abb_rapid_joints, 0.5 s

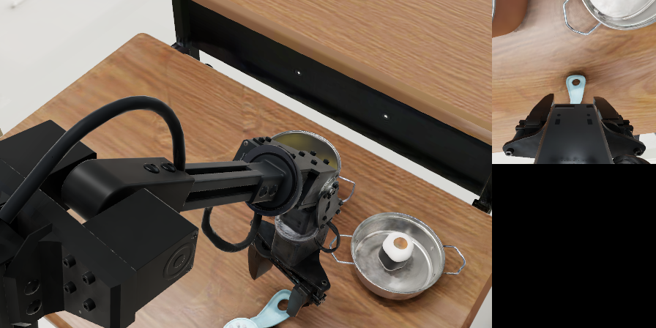R joints -4 13 26 3 57 6, 276 -11 53, -15 2 -99, -20 -98 1, 46. Camera 24 -156 613, 50 37 -78, 60 -80 0
MoveAbsJ [-3.6,13.1,26.3,2.8,57.3,6.2], vmax, fine, tool0;
g_MoveTo 45.6;

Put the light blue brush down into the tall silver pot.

MoveAbsJ [-4.4,13.8,26.5,3.3,57.3,5.4], vmax, fine, tool0;
g_MoveTo 46.4;
